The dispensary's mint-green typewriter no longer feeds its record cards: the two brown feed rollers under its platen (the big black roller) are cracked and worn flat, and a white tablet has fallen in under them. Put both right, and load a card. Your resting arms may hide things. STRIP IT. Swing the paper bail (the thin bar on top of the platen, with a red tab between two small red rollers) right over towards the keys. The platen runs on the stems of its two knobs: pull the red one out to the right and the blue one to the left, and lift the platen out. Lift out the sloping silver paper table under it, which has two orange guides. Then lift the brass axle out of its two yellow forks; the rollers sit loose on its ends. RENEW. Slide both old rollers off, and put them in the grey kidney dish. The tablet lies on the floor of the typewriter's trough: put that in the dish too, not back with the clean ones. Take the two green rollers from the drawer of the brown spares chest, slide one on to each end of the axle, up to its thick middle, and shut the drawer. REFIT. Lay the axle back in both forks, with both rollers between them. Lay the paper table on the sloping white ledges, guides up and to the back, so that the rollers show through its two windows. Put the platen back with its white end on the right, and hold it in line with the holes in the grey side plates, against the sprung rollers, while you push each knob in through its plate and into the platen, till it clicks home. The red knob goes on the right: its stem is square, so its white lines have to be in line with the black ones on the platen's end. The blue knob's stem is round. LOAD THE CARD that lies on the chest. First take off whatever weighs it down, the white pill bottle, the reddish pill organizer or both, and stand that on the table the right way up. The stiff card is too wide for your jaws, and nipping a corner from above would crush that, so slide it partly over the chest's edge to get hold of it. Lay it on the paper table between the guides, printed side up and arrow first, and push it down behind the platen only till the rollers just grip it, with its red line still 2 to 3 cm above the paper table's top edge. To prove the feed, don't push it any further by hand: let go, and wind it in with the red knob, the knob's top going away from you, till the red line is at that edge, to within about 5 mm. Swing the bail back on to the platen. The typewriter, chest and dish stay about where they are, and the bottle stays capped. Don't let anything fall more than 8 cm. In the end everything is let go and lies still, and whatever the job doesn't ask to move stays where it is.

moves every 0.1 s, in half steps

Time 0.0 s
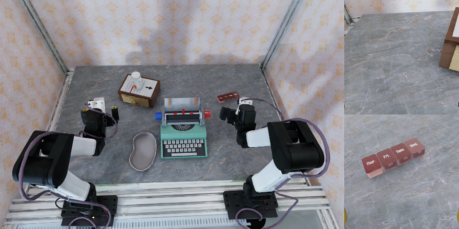C556 R579699392510548587598509484093 L425690387480535592598510517093

R488472498497498501500 L515498499495514502500
R475446493495496502500 L531494497492528505500
R476436495497496503500 L533492498492530505500
R469412503499496504491 L546484498492536505495
R470416501493498506491 L549484500491542507495
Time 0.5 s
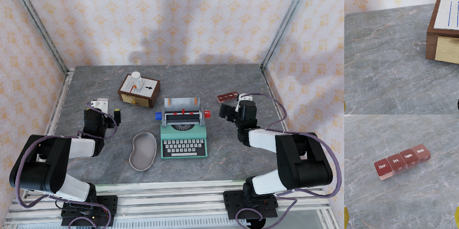C556 R575691391506550586599509487087 L429691386492540591599513503090

R474436494490500505495 L544484502492536505500
R474432490490500505495 L547476505493540506500
R472430485486500503495 L553472507493544508500
R479438488489502502500 L545472506493538506500
R475424488490502503494 L549470506493542506495
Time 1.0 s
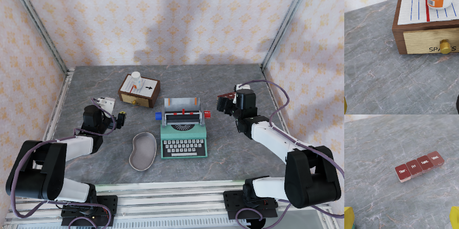C556 R568679390501556583599511491079 L437691385510547588597516480088

R472424483489502502494 L553474501492544505495
R476434484490502503500 L544476502494538504500
R470428482490502503493 L549474500493542506500
R468428477489502502493 L557474496492546505500
R471436480490502503500 L550472498494540504500
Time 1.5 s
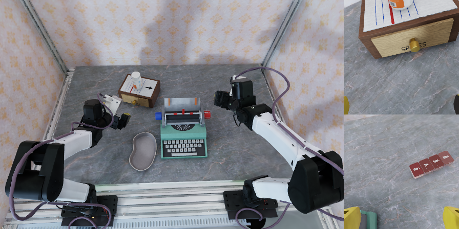C556 R560668388497562578599513494069 L445689385527554580589518458085

R466434478489502502491 L553472497492544503495
R461442472483502500491 L559478492490548505495
R466450478485502499495 L550480493492542505500
R461456479484502498491 L555486491490544505500
R459468473478502496491 L557498485483548506500
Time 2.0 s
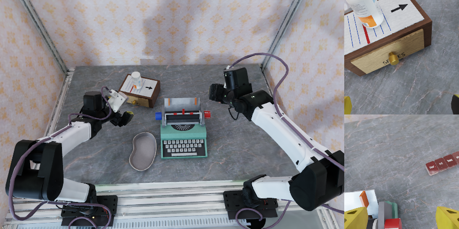C556 R551657385493567574599514497054 L452686385541558570577519439081

R464474477481502495495 L553500486483542504500
R456470475481502495490 L555496485486544503500
R453472471479504492490 L559496480483548504500
R462476477481504493494 L551498483484542502500
R457490473482502491500 L556494483484544502500
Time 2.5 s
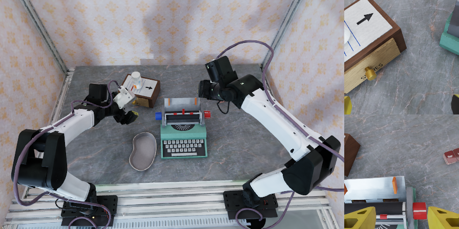C556 R538652381490575565599513500042 L460685385552565555560517422081

R455504468481504488500 L556494477481548504500
R461504474483502489500 L552496477484542502500
R455516476485502488500 L554496476482544502500
R459524478485504488500 L557498468480548503500
R470518482490504488500 L549498474480540501500
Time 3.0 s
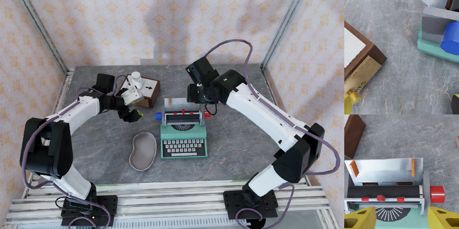C556 R527656377491583556600508503042 L468683385560571537540514409081

R468526483492504488500 L548496471480542501500
R475528486494504489500 L543498465480540501500
R472528489495504490500 L544496470480540501500
R481520495497504492500 L536498469483530500500
R488516498498506493500 L529498468481526499500
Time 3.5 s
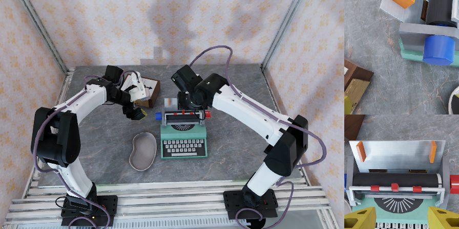C556 R520663374494586550600505504042 L474683384562575522521511403081

R492514499500506494500 L527498470482524497500
R490514498503504493500 L527496474484524498500
R490518498501502492500 L527498474484522496500
R493518502501504492500 L526498471484518496500
R495520502501504492500 L523498473484518496500
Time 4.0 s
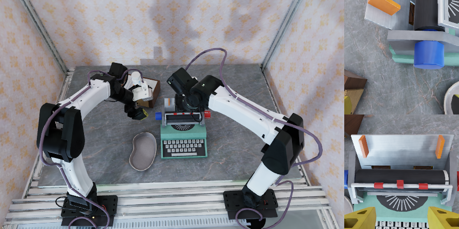C556 R517665372495587549600504505042 L477682383562577514512509401081

R493520502503504493500 L523496474484516496500
R493520502503504493500 L521494478484516496500
R495518502503504493500 L521496478484514496500
R499518504503504493500 L518498477485512494500
R502514505503504493500 L516498476485508494500
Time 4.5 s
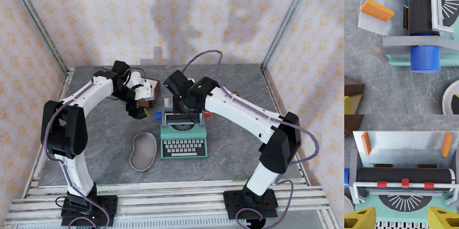C556 R516667372495587549600503505042 L478682383562578509506507400081

R505512504502504494500 L513498477488506493500
R505510504502504494500 L512498479488506493500
R505510504502504494500 L513498482488506493500
R503510503502504494500 L513498482488506493500
R501508503 L511498483490506494500
